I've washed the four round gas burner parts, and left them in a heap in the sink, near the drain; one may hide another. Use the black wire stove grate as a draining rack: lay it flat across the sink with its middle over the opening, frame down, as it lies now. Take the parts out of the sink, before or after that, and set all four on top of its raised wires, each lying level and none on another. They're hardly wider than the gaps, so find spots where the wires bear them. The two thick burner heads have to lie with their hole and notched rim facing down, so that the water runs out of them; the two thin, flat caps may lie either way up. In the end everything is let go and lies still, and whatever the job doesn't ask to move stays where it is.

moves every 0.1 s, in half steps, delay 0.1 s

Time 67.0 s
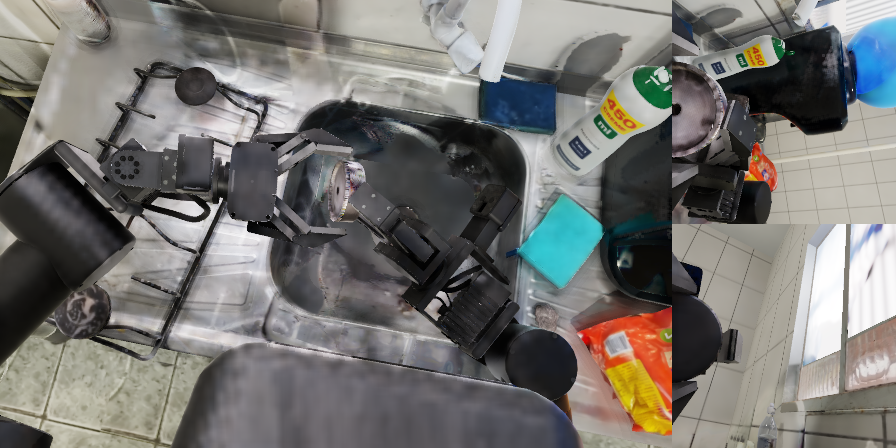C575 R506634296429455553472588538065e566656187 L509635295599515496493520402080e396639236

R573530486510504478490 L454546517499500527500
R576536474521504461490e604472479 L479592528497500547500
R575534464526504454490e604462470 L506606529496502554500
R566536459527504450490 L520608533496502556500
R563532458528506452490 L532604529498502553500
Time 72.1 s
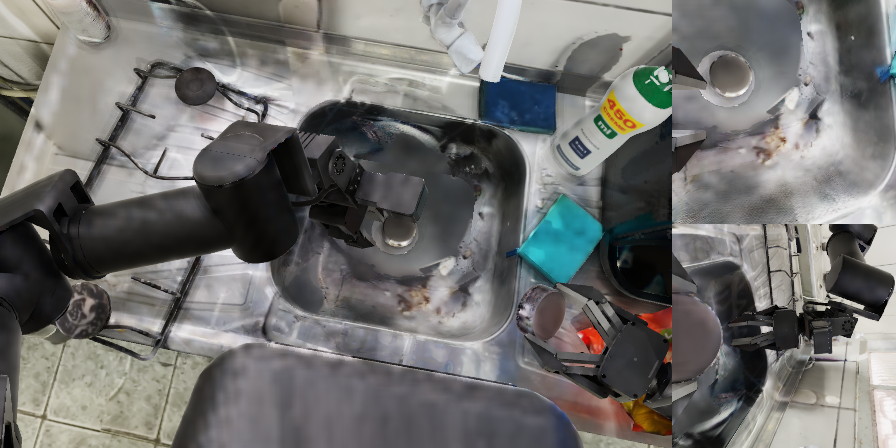C575 R564660266421526556558500582065e595625153 L518691299542590485467500406029e421637273

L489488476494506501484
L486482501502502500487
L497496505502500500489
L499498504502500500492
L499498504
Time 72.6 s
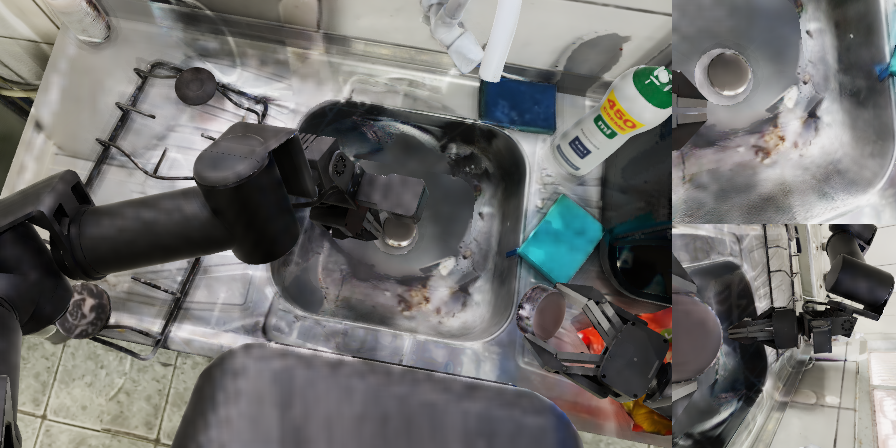C575 R564660266421526556558500582065e595625153 L518690297541589483465499406002e421637272

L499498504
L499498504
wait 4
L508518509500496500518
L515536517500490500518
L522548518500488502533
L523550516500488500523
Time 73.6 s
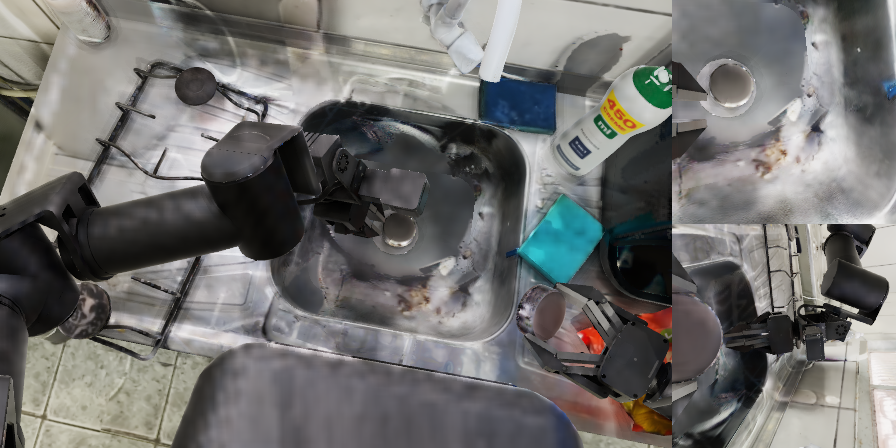C575 R564660266421526556558500582065e595625153 L519694301542590487470500405019e423638272

L523550514498488500533
L521550514498488500523
L523546516500490500532
L521546514498490500521
L513528506498494500512
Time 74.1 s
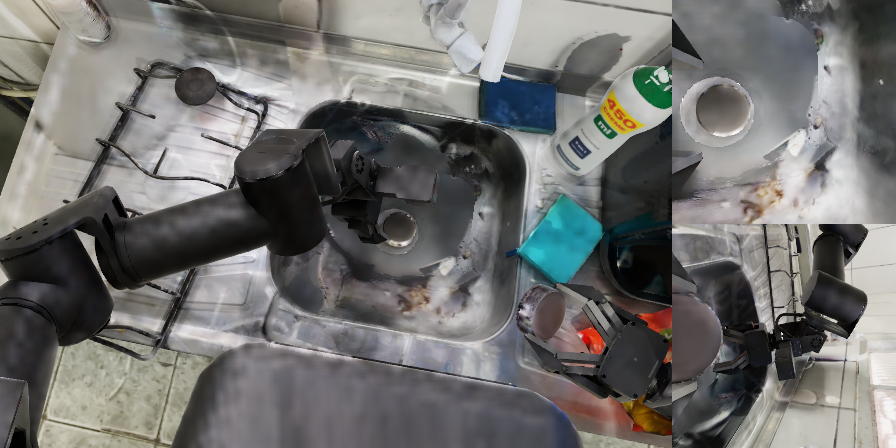C575 R564660266421526556558500582065e595625153 L525706306543590492480501402067e431643270

L506512497
L503504495
L501504496
L501502496
L501502496
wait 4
L509522496
L521544490
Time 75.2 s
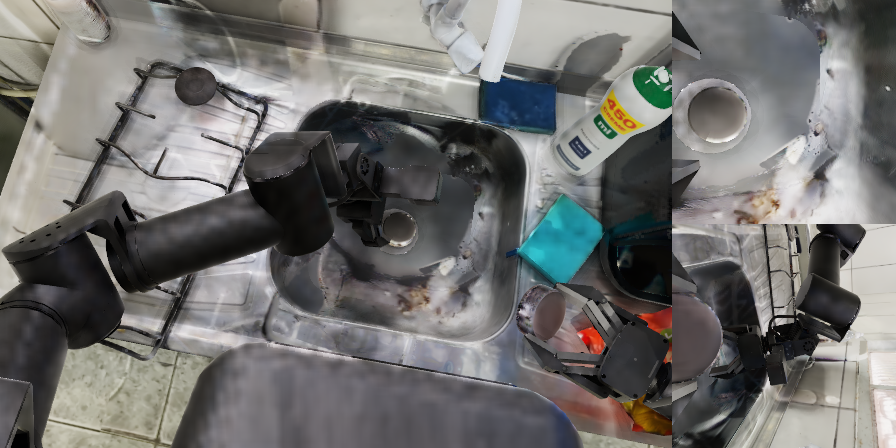C575 R564660266421526556558500582065e595625153 L526709307543590493482501402074e434644269

L523552483
L523550483
L521542490
L517538491
L509522494498500500492
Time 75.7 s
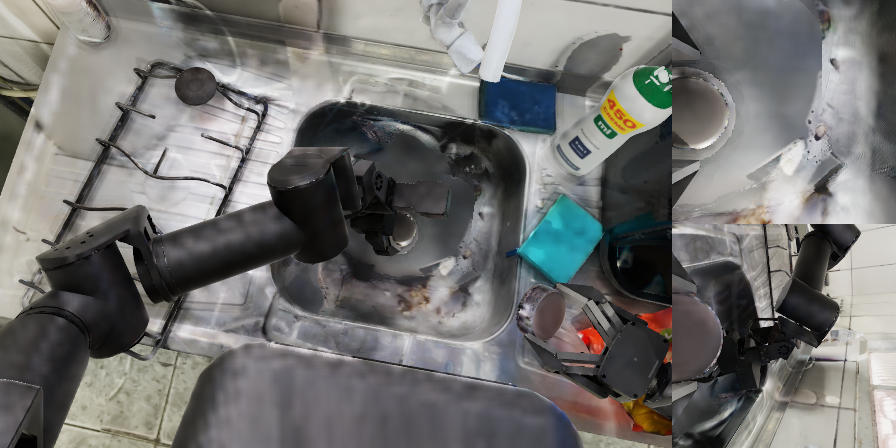C575 R564660266421526556558500582065e595625153 L532720305543590493482501402074e440646267

L503508495498500500492
L502500498500500500484
L502500498500500500484
L502500498500500500484
L500500500500500500490
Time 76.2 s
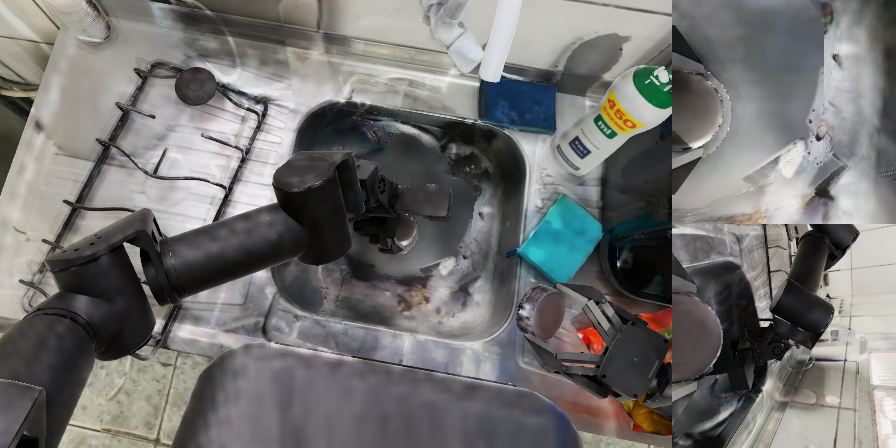C575 R564660266421526556558500582065e595625153 L532722304543590492482500402057e441647266

L500500500500500500492
L500500500500500500492
hold
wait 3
L498468498
L495436497
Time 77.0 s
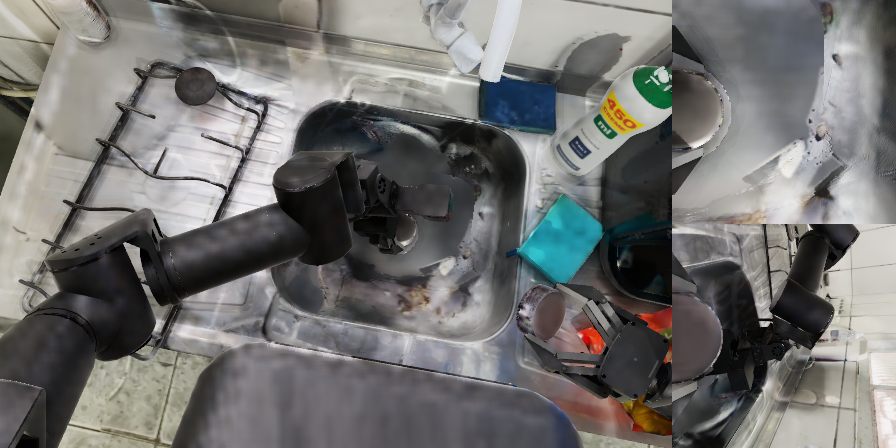C575 R564660266421526556558500582065e595625153 L532721304543590492482500402057e440646267

L474408493502510498490
L452394484502516500490
L431394480502516502490
L430394474504520499490
L424398474504520499490
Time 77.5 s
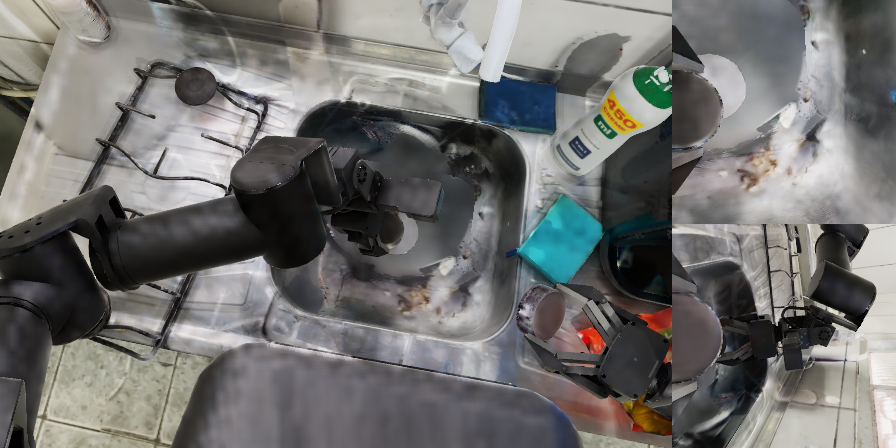C575 R564660266421526556558500582065e595625153 L522698298542590486472499404056e427641270

L420400472502520500490
L408412475502520500490
L398424474504522499490
L385448471502522502490
L376468468502522502490
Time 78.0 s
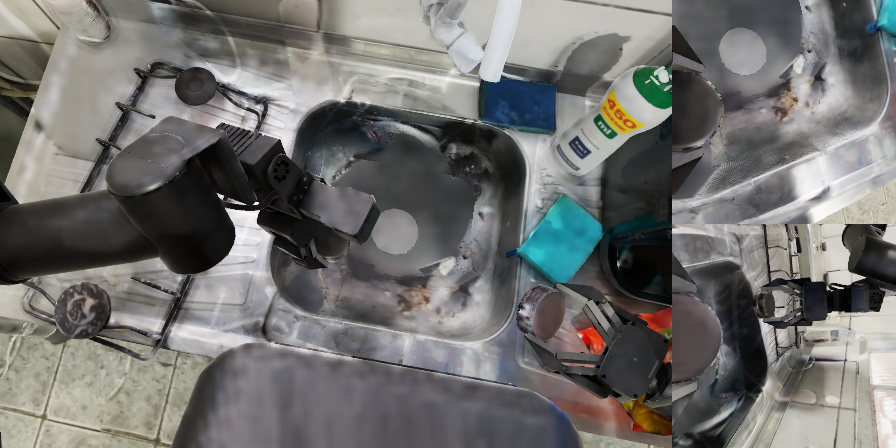C575 R564660266421526556558500582065e595625153 L500676289539589478452500412056e403626269

L370484467502522502490
L366492468500522502490e403404425
L364494468501522504490e417388426
L365496466501520504490
L364496466499520506490
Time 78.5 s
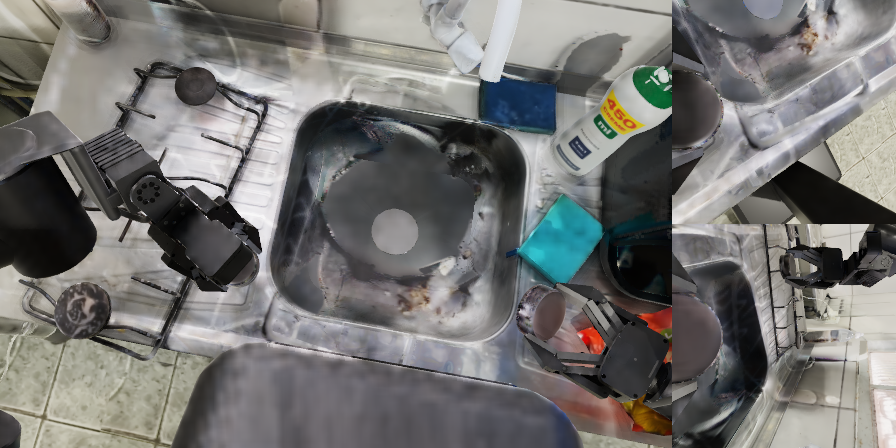C575 R564660266421526556558500582065e595625153 L470671279535589471433502425056e379603253

L362494467499522506490
L362494469499522506490
L361494465499520506490
L363494465499520504490
L363492465499522504490
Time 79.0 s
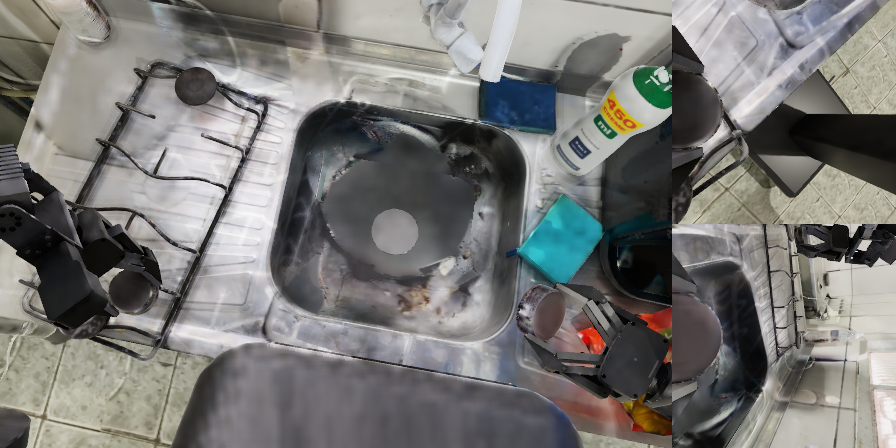C575 R564660266421526556558500582065e595625153 L437669270527590465419502442056e373573243

L398522474499516504490e508466499
L432548484499508504490e503506514
L469550487
L493542495
L502524498
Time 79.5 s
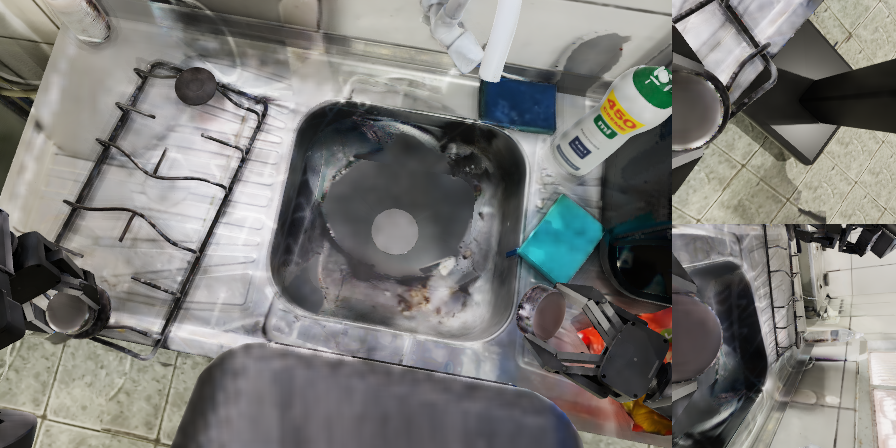C575 R564660266421526556558500582065e595625153 L419676265521590462413500451056e374568242

L500508498
hold
hold
L498502500500500500517
L498502500500500500517
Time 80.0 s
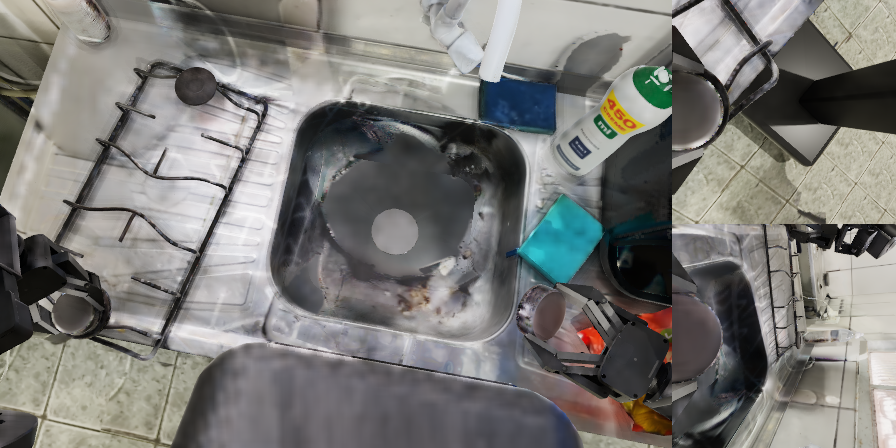C575 R564660266421526556558500582065e595625153 L419678265521590462413500451058e374570243

L500500500500500500513
hold
hold
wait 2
L495476515
L491450530
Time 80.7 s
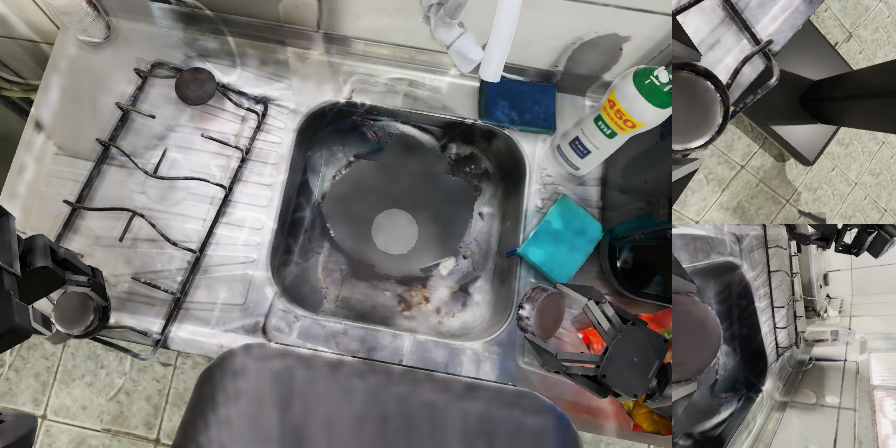C575 R564660266421526556558500582065e595625153 L419677265522589461413500451072e374571243

L498450578504500501520
L510464610504500501519
L525486625503486495527
L532500626501472494517
L528518607499458492511
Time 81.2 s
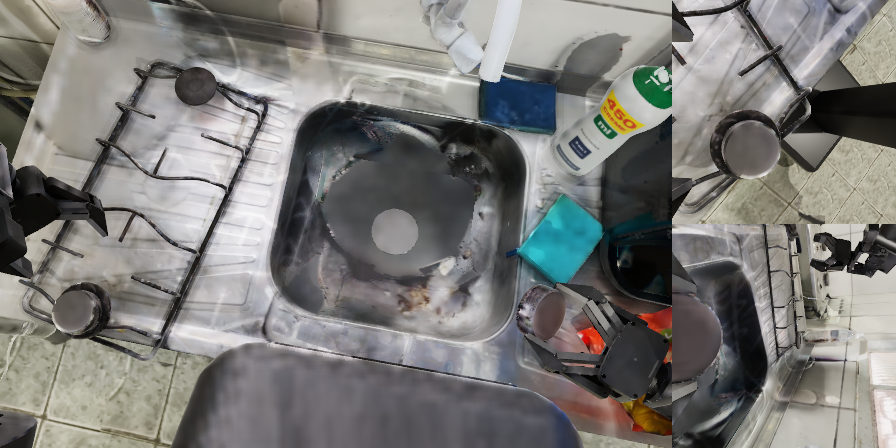C575 R564660266421526556558500582065e595625153 L420669286523589461416498445099e374581246

L529526590498446490500
L518530576497442493500
L518530572497444493500
L513526561497452494500
L512522551497460494500
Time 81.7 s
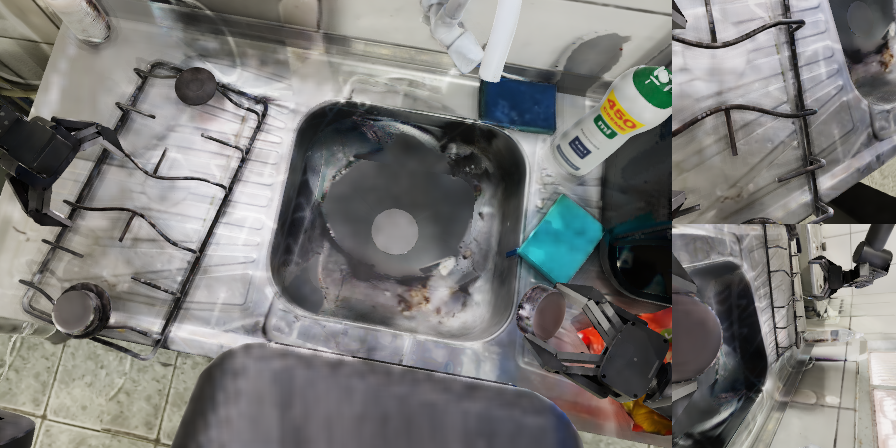C575 R564660266421526556558500582065e595625153 L425677307545586475451500413106e375595249

L505510528497478496500
L502502510500494498500
L501498504
L501496504
L501496504
L501498504
L501498504
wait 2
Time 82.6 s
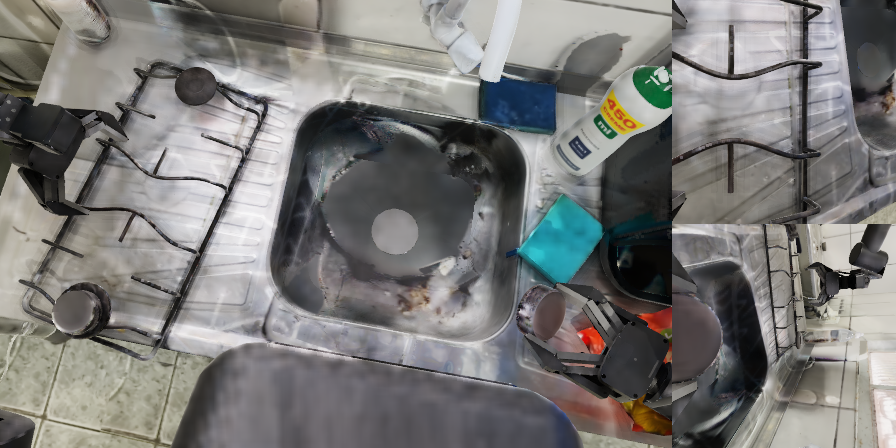C575 R564660266421526556558500582065e595625153 L427679312550584480464500407106e376598249

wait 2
L509514496
L519530492
L526538487
L525540483
L526538485498500500494
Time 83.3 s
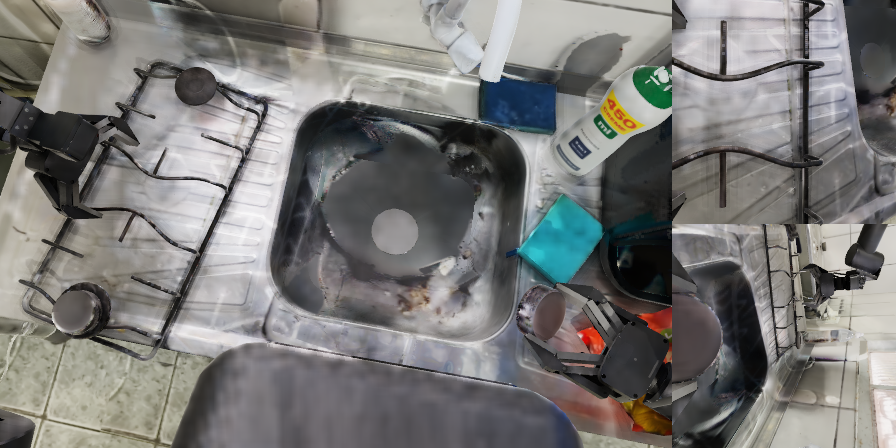C575 R564660266421526556558500582065e595625153 L430684311549585481464501407106e377601250

L526536485498500500493
L524522485498500500486
L520510486498500500489
L510502490500500498460
L504502491500502498460
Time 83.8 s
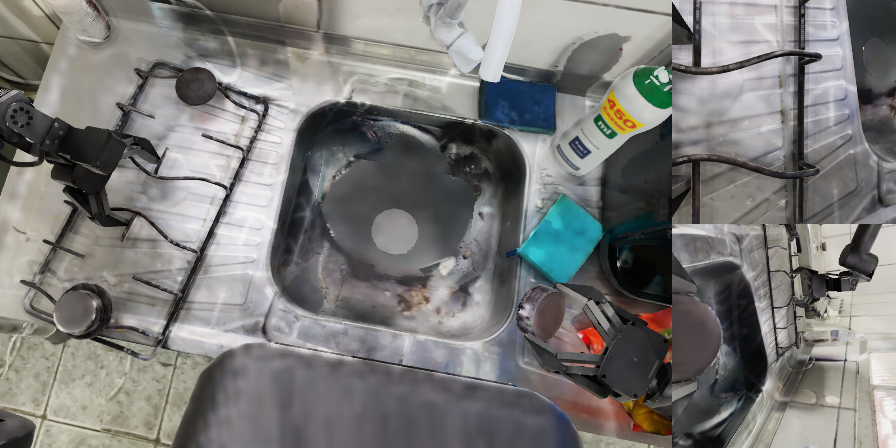C575 R564660266421526556558500582065e595625153 L435689310549585481464500407090e378604250

L501504494500502500460
L501504496500500500460
L501504496498500500460
L501504496
L501504496
L501504496
L501502496
L501502496
L501504496
L499504496
L499502496
L501502496
L499502496
L499502496
L499502496
L499502496
L501484496
L501466496
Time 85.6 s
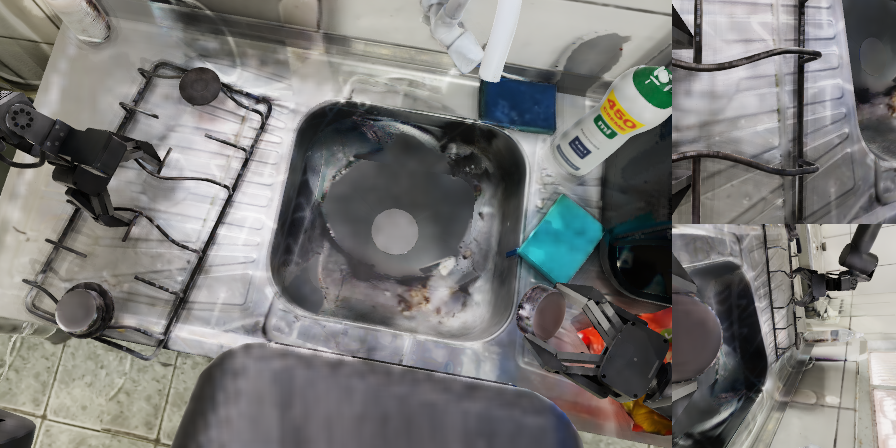C575 R564660266421526556558500582065e595625153 L435689309550585481464500407087e378604250

L518452501
L539444511504498499490
L572454515507496497490
L586470516508496499490
L598478512507498497490
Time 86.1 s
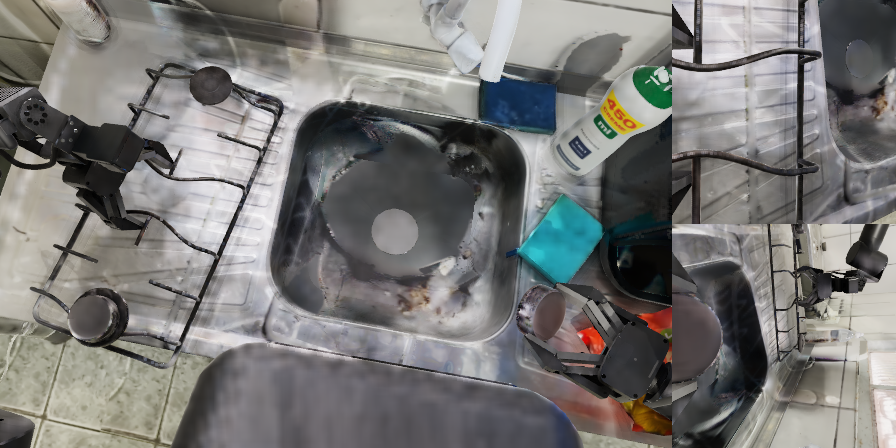C575 R564660266421526556558500582065e595625153 L444683307548585480467496406087e377601250

L600478512507498495490
L598480512505496495490
L598480510505496495490e534564518
L600478510507498495490e540566519
L601478510505496495490
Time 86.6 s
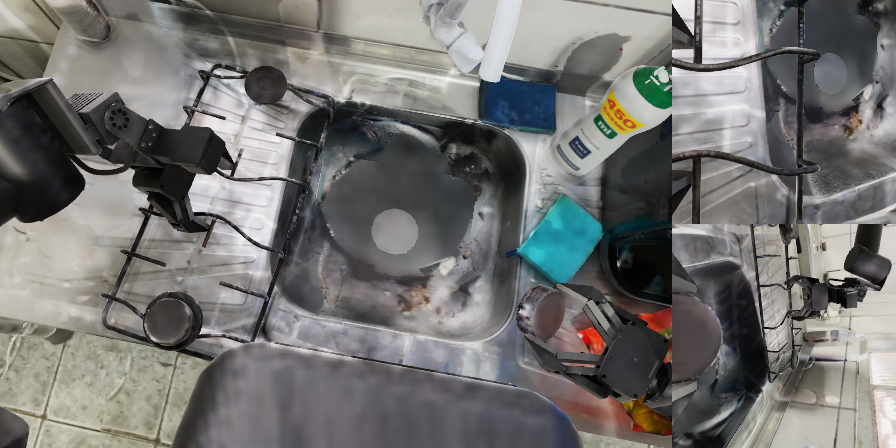C575 R564660266421526556558500582065e595625153 L466683306549586483472497404087e384614254

L598480510505496495490
L600478512505496495490
L598478510505496495490
L600476510505498495490
L598478510505496495490
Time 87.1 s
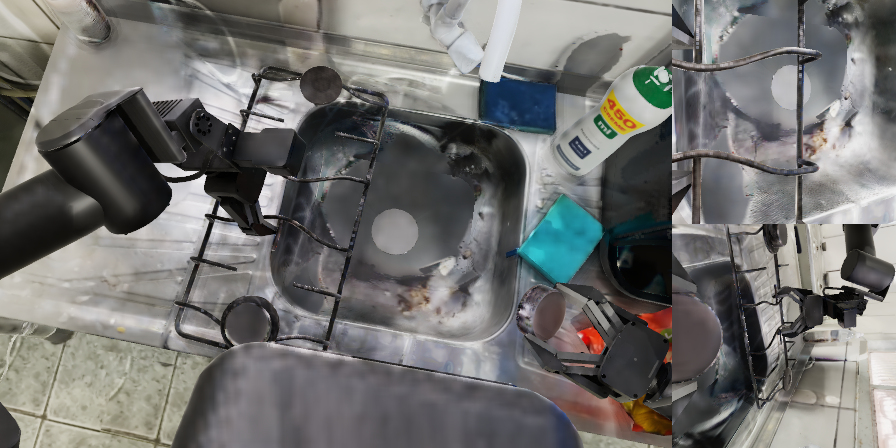C575 R564660266421526556558500582065e595625153 L489683305550586485477497403087e397628261

L600478510507496495490
L598480510507496495490
L598480510505496495490
L588488514504496497490
L580496514506496497490e570524517
